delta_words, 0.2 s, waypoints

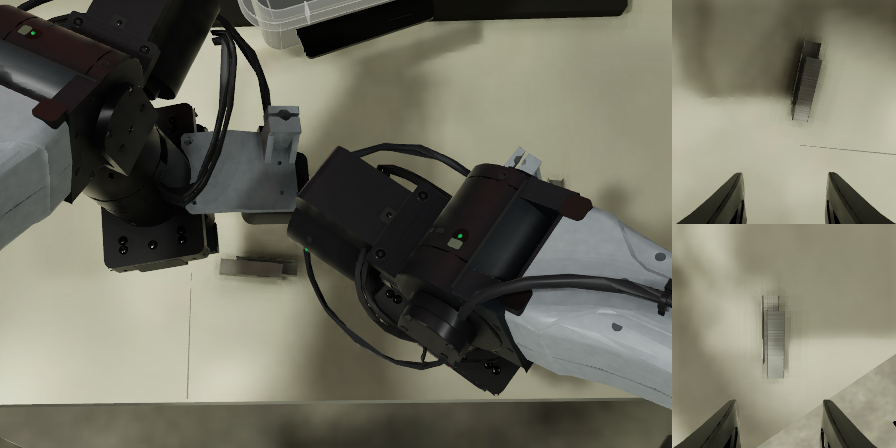R 99 637 132, 13 98 13, 80 -2 -60, 41. L -93 620 198, 18 98 3, 13 1 -99, 41. Camera 713, 2 95 30, 100 -2 0

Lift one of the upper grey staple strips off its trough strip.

R left 3 down 12 near 3 cw 2 close 1 L right 10 down 16 near 4 tipnear 1 cw 9 tipleft 1 close 1
